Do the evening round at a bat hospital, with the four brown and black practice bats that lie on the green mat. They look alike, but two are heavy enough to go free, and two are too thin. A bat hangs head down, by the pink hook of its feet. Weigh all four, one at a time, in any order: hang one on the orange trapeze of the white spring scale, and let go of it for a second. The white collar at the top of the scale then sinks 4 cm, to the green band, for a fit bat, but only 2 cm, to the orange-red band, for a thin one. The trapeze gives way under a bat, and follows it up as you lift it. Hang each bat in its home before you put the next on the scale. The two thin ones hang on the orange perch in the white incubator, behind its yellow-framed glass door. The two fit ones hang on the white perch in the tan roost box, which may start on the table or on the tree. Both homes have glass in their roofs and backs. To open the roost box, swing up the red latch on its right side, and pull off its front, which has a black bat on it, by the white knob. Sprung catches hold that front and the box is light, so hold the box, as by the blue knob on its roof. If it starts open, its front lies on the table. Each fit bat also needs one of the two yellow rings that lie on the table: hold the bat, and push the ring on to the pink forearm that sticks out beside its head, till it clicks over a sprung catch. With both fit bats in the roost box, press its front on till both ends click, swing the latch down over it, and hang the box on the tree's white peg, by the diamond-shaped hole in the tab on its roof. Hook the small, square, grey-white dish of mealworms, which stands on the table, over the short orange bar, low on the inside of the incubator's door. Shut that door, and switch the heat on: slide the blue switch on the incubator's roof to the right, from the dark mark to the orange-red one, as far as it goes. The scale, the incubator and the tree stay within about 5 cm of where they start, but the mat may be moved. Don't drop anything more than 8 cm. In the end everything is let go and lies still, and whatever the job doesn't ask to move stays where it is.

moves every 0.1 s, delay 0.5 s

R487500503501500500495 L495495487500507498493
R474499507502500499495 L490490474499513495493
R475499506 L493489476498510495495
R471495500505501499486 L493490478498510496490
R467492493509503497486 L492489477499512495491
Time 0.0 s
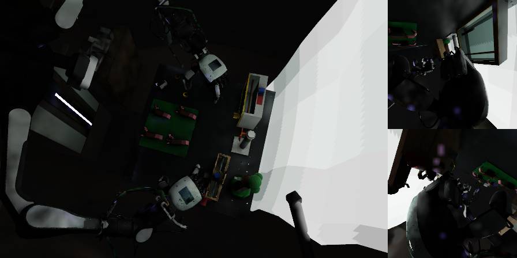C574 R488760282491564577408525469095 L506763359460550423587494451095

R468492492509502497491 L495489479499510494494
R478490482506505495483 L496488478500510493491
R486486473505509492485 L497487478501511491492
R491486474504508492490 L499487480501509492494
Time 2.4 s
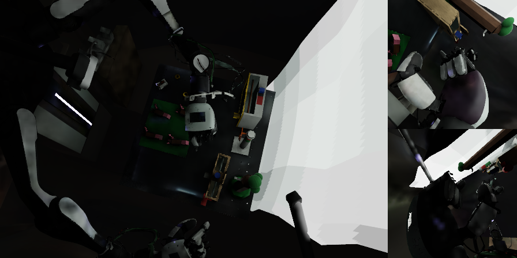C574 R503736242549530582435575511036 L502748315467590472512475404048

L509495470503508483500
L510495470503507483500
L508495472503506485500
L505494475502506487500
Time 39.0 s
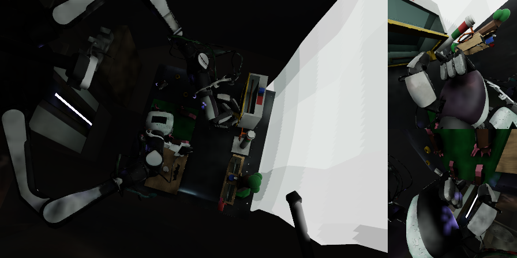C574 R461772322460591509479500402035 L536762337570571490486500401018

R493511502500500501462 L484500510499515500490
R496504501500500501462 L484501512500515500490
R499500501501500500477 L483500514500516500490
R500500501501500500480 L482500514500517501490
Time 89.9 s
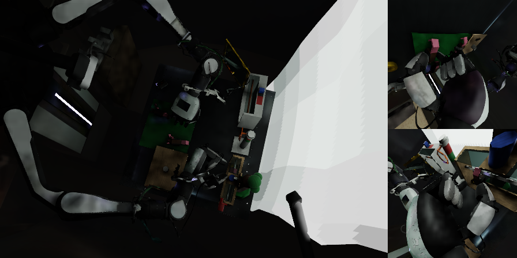C574 R522757286581559496497498400025 L490782346462591517461500408023

R489496497 L498502500
R490497498 L498502501
R491497499 L499501501
R491497500 L499501501
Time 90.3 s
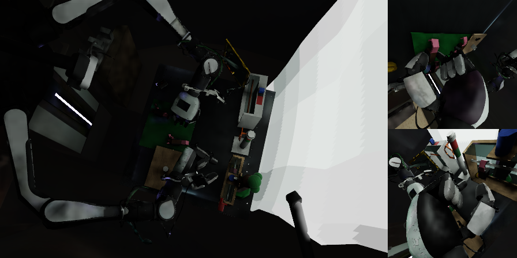C574 R514754286581559497497498400026 L489782346462591516461500408023

R491497499 L498502501
R494498499 L498502501
R497499499 L498502500
L498502500
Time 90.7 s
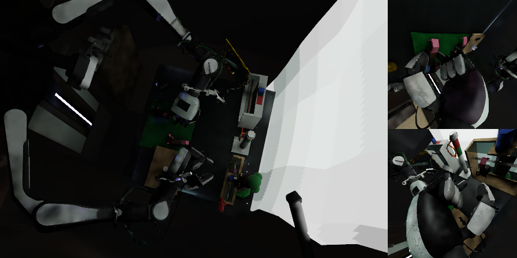C574 R510752286581559497497498400026 L489782346462591516461500408023

L498502501
L499501501
L499501501
L498502501
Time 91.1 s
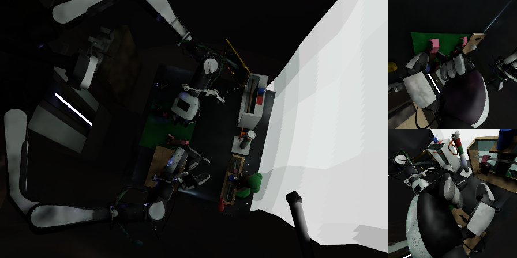C574 R508751286581559496497498400026 L489782346462591516461500408023

L498502501
L498502501
L498502500
L498502500
L499501501
L499501501
hold
R485502501503501500500 L499491501
R470504501506501499500 L499482500
R466506500506500501500 L500479499
R464504494505503502500 L505474496495500497490
R463499491506505501500 L508471496492500494490
R465499491506505501500 L509473497493500495490
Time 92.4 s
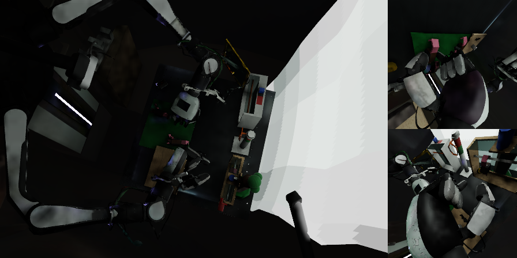C574 R507751286581558497496499400026 L489782346462591516461500408023

R466497487504508501500 L510474497491499493490
R466494483503511501500 L513473496488499491490
R470494485502510501500 L510477497490499493490
R483497490501505502500 L512474498489499491490
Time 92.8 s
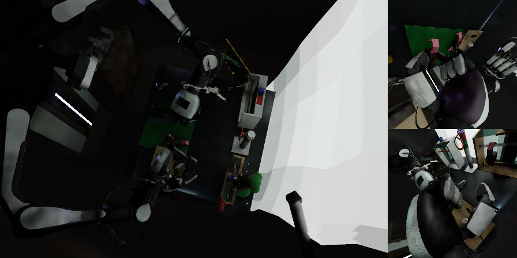C574 R495752286582557500495507400026 L490775345464592514461499408023

R493499495 L514469496487499488490
R499499498 L514464495485498488490
L514465496485497487490
L512469495486497487490
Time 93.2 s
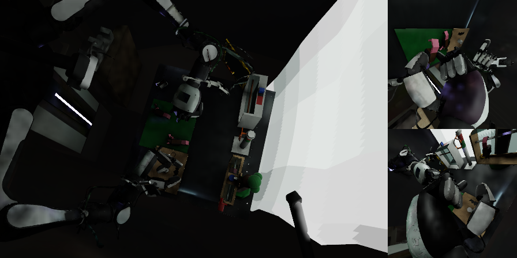C574 R483750283583556494484513402026 L494765343474597502460491409023

L510471493487496487490
L509475490487496487490
L507477488487496487490
L506483486488496487490
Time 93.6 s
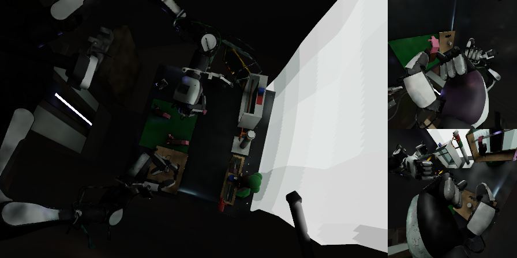C574 R480750281582557492482513403026 L500753340491598484457481411023

L505487485489495486490
L504495485491494486490
L503501485493493487490
L504509486496492487490
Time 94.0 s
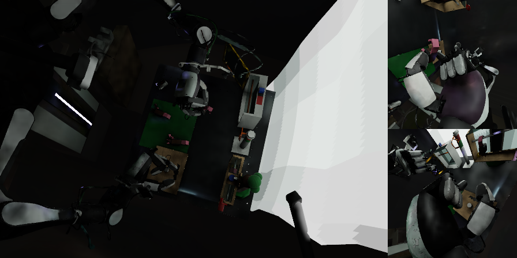C574 R480750281582557492482513403026 L504742336512593465456473414023

L506513487498491486490
L508518487501491486490
L511520487502491487490
L515522486502491486490
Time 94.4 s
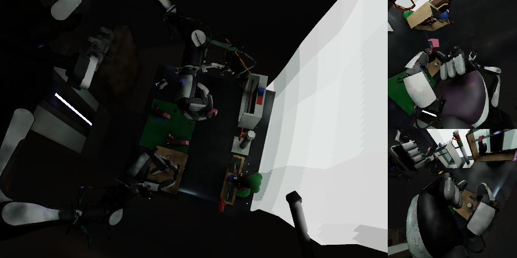C574 R480750281582557492482513403026 L508736330535580452456469416023

L519524485503491486490
L518526485504493488490
L515524486504495490490
L512521488504496492490
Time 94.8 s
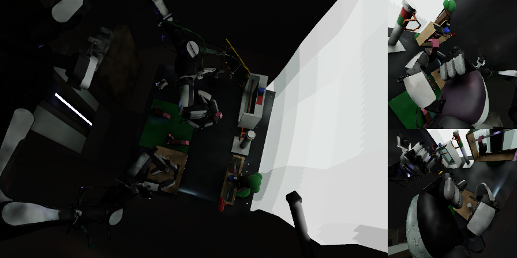C574 R480750281582557492482513403026 L514739327560567456462476411023

L506513491502498496490
L504512493502498497490
L504510494502498496490
L504512495503498497490
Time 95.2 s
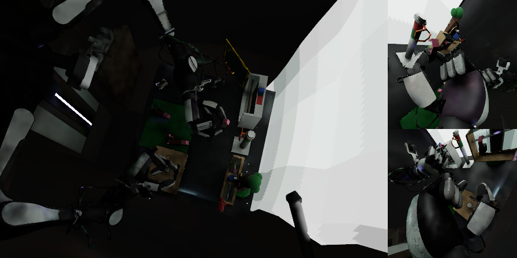C574 R480750281582557492482513403026 L522747323578554467469487406023

L503510495503498497490
L503508496502499497490
L502508496501499497490
L503508497502499497490
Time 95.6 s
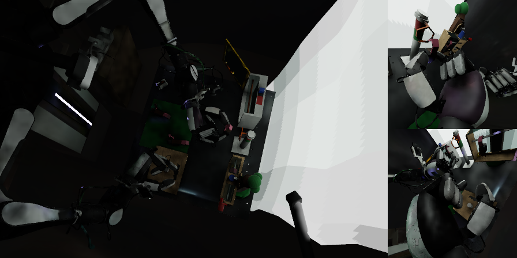C574 R480750281582557492482513403026 L525751320583548472472493404023

L502508496502499498490
L501504497
L500502498
hold
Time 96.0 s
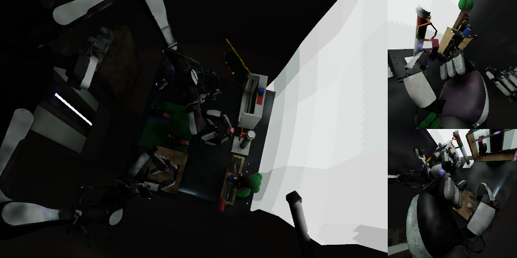C574 R480750281582557492482513403026 L527755319586544476474498403023

hold
hold
L506501497
L513501495
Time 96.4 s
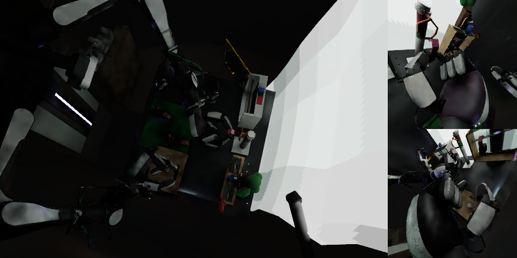C574 R480750281582557492482513403026 L528757318588543478476501403023

L515501495
L515498494
L513497494
L513498494
L508504496
L504510497
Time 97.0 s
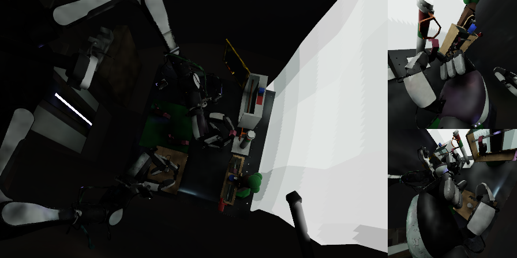C574 R480750281582557492482513403026 L530758318587544479476502403023

L500513498
L499515499
L499512499
L500506499
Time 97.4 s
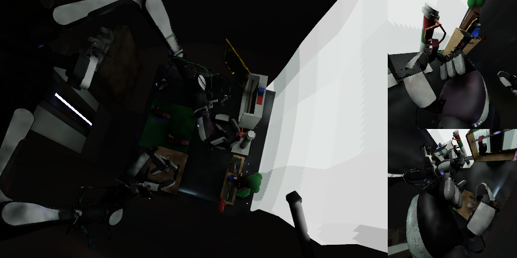C574 R480750281582557492482513403026 L535759316588543479476501403023

L500506499
L500506499
L500509500
L500509500
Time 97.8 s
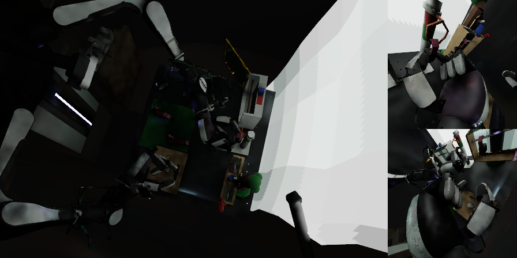C574 R480750281582557492482513403026 L536762316588542478476501403023

L499507500
L499503500500500500517
L500501500500500500517
L500500500500500500513
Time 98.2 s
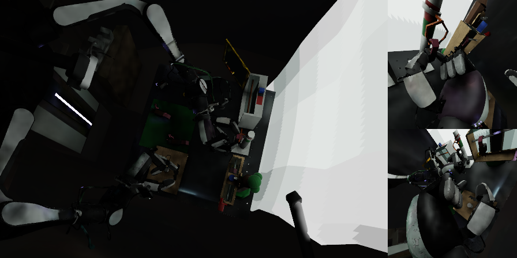C574 R480750281582557492482513403026 L536765315588542478476501403023

L500501500500499500508
L500501500500500501506
L499501500500500501505
L499500500500500500505
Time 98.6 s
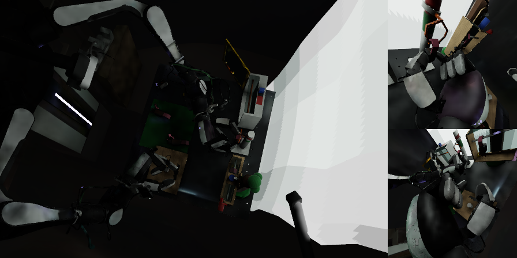C574 R480750281582557492482513403026 L536766315588542478475501403025

hold
hold
hold
hold
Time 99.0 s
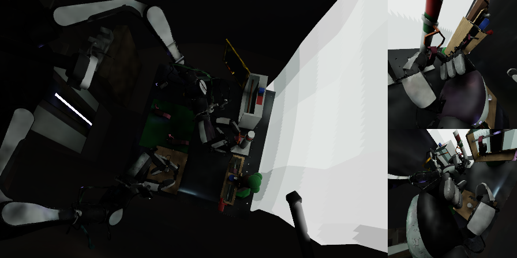C574 R480750281582557492482513403026 L536766315588542478476501403030

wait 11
L493497501
L486494503
L480491504
L479490507
L474488511
L469487514500500502500
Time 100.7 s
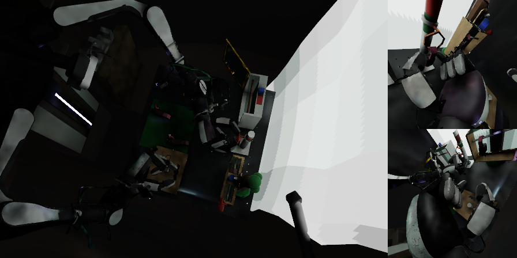C574 R480750281582557492482513403026 L536766315588542479476501403031

L476490511
R511507503499501498505 L478494516500500504500
R523514506498502496505 L476497524500499506500
R530520511498502497505 L473498529501499507500
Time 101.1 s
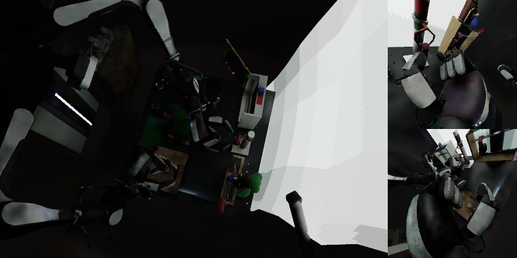C574 R480750281582557492482513403026 L528763316588542478476500403031

R530521516498502497506 L472496529501499507500
R530519519498501497506 L472494528500498507500
R529519521499501498505 L471494528500498507500
R520513516499500498505 L480496520500499505500
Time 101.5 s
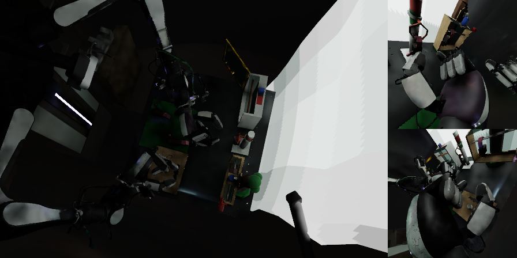C574 R482751281583556491481512403026 L518760321586545478476498403031

R519512518499500498506 L480494518501499505500
R523512520498501497506 L476493520501497506500
R527513523498501498505 L470492523501498507500
R519511519499500499505 L478494516500499505500
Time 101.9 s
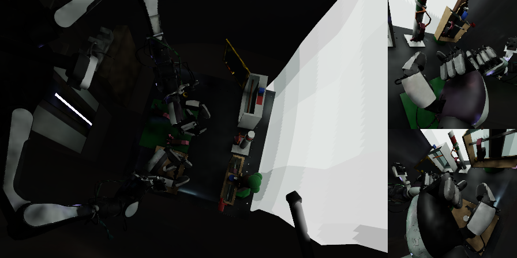C574 R493757285585551486478509403027 L507760331581555480478497403031

R519509521499500498506 L479494516501498506500
R522508524498500497506 L474495518501496508500
R526509528498500498506 L468494520501496509500
R517507522499500499505 L478496514501498506500
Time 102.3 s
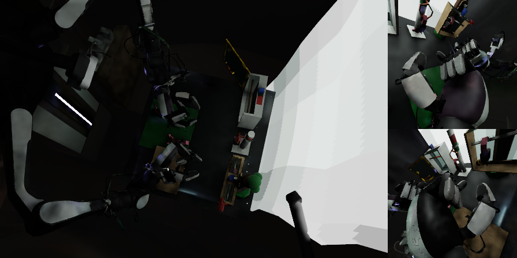C574 R501761290586548482477507403028 L497758338577561482480495402031

R517506525499500498506 L483500512501497507500
R521505529498500497505 L484505514501495511500
R523505531498500498505 L482507514502495512500
R522503536498500498506 L489511511501496512500
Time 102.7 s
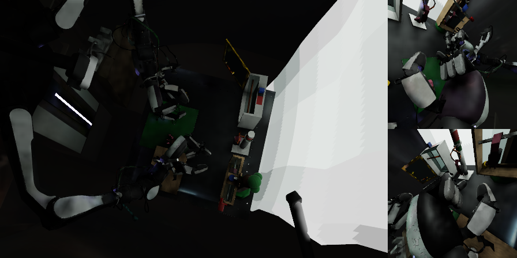C574 R509764296587544480476504403029 L487757344570569485485494401031

R522502538498500498506 L496517509501495513500
R521502538498499498505 L500518508501496511500
R513502526499499499505 L504520508501494513500
R505502513500499500505 L507523509501494516500
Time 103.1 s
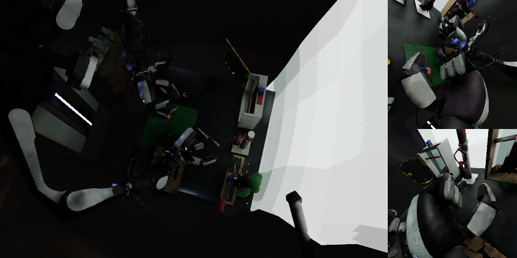C574 R516766303588541478475502403030 L481758348563577488490493401031

R501501505500500500505 L512521511500493517500
R501500499500500499505 L518515513500493515500
R501500499500500500505 L521510516500493514500
R501500499500500500505 L523506517501493511500
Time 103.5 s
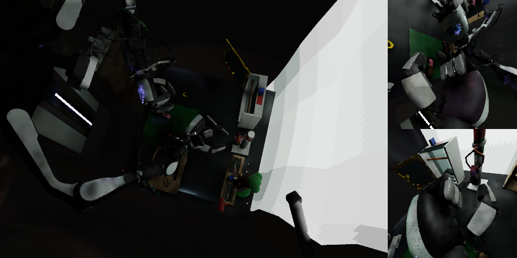C574 R525766316590538476475500403031 L477764352546589493499493400031

L522502516502494507500
L518500514502495504500
L515499512501495503500
L512499510501496503500
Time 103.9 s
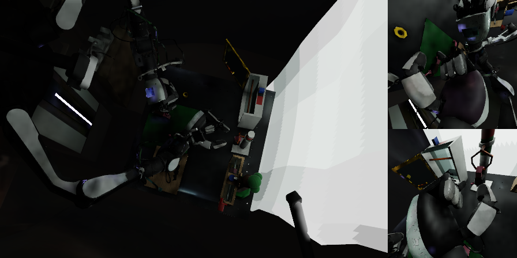C574 R525766318590537477475500403031 L478773356519598496510493401031

L511499509501497502500
L510499508501497501500
L509499507501497501500
L508499507501497502500
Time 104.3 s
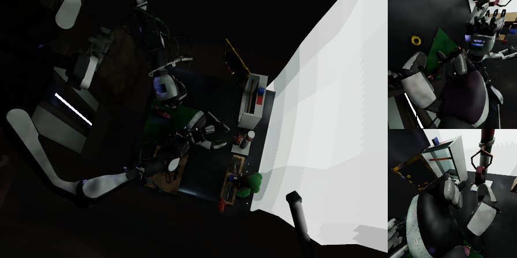C574 R525766318590537477475500403032 L483775362507600498518497402031

L508499506500497502500
L507498504
L505498502
L503499501
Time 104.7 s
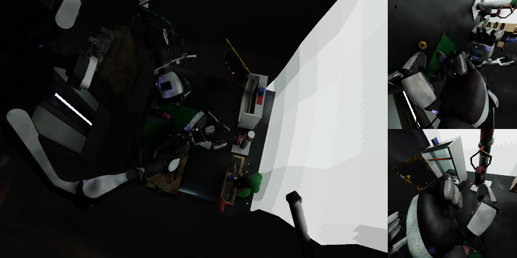C574 R525766318590537477475500403032 L486775365502600500523499403031

L503499500
L503499501
L502499501
L502499500
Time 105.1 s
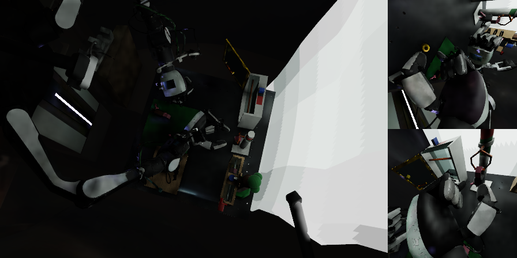C574 R525766318590537477475500403032 L487775367499600500526501403031

L502499500
L502499500
L502499500
L502499500
L502499500
L502499500
L503506499
L503513497
L501517497
L498517496
L498514497
L499511499
L499510499501500501496
L499509500
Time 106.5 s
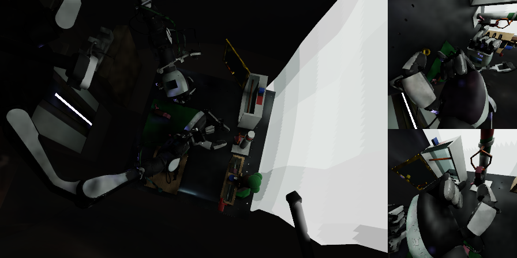C574 R525766318590537477475500403032 L490777367501600501527500404031

L499509500
L499509500
L499506500500501500495
L499504500500501500495
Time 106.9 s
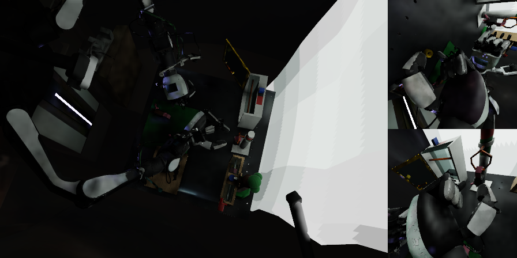C574 R525766318590537477475500403032 L489782366500600500526500404031

L499504499500501500492
L499503499500500500492
L499503498500500500492
L498503498500501500492
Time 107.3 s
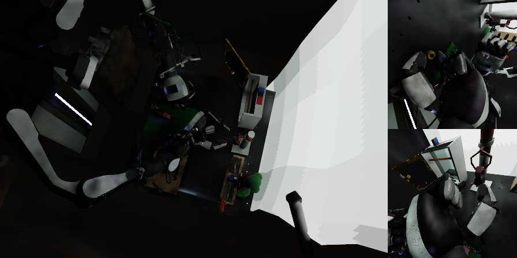C574 R525766318590537477475500403032 L489784366500600501527501404031

L498502498500501500492
L498502499500501501493
L499502500500500501493
L499501499500500500495
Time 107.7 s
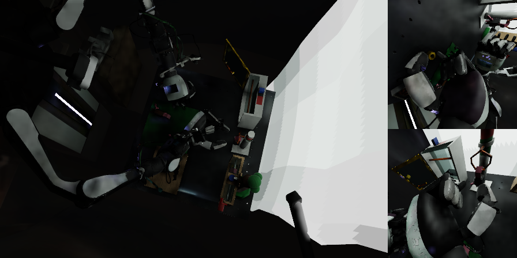C574 R525766318590537477475500403032 L489785367500600501527501404023

L499501499500500500495
L499498499500500500506
L499494499
L499491500
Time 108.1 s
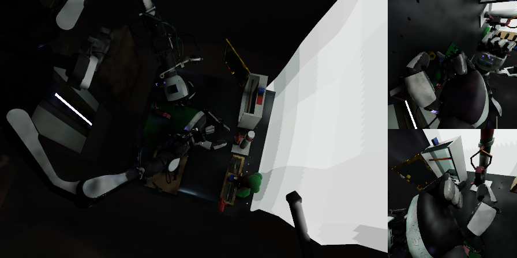C574 R525766318590537477475500403032 L489785366500600500526500403019

L499489500
L501492500
L501496500
hold
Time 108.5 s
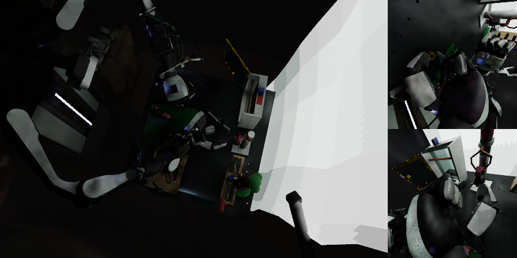C574 R525766318590537477475500403032 L489785366500600501526500403019

hold
hold
R509504497
R516507495
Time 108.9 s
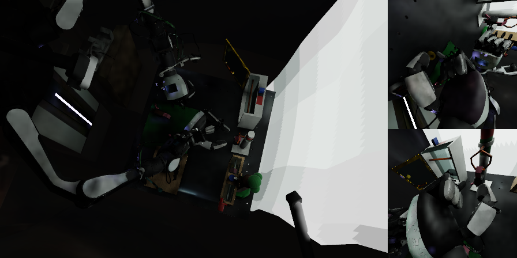C574 R525766318590537477475500403032 L489782366500600500526500403019

R514505496
R511504499
R510505501
R510504500
R508503500
R507502501
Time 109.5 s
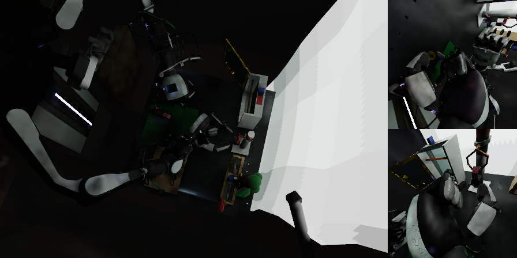C574 R529768316589538476475499403032 L489782366500600500526500403019

R507502501
R507502501
R507502501
R506501501
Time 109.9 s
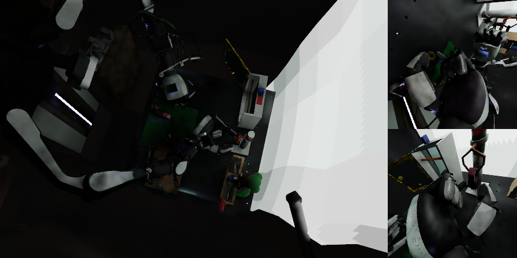C574 R532770315589538476475499403032 L489782366500600500526500403019

R503500501500500500466
R501499502500500500466
R500500501500500500481
R500499501500500499481
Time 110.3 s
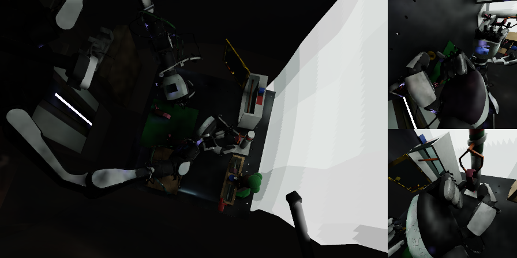C574 R535771314590538476475499403032 L489782366500600500526500403019

R500500502500500500481
hold
hold
hold
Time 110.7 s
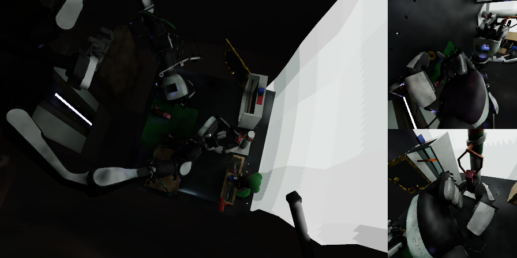C574 R536771314590538476475499403023 L489782366500600500526500403019

hold
R500491501 L500486499499499502500
R500483501 L501472499498497503500
R501477499 L507474497495493505500
R501476497 L509484497492490509500
R501477497 L508493496491489511500
R500476497 L509496495491489511500
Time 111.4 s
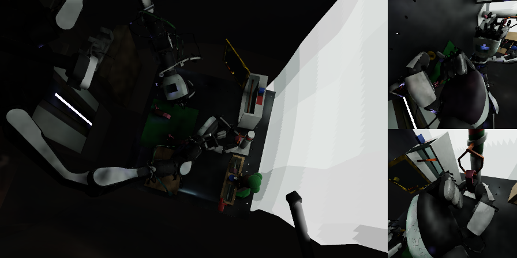C574 R536771314589538476474499403023 L488781366499600501526501404019

R496481498 L509496493490489511500
R493486499 L509495491490489511500
R489493500 L508494490489490512500
R487497500 L509493490489490512500
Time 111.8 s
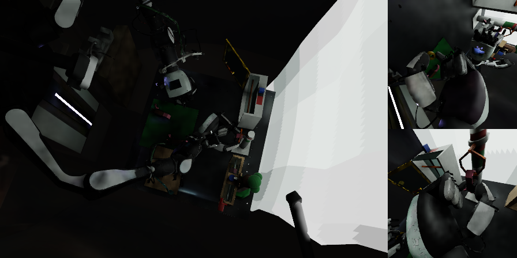C574 R536765315589539476474499403023 L489774364487599492536497407019

R480499502 L510492490489490511500
R475500503 L510491489489490511500
R468499506503499500490 L510490489488491511500
R464497508506498500490 L511489490488492511500
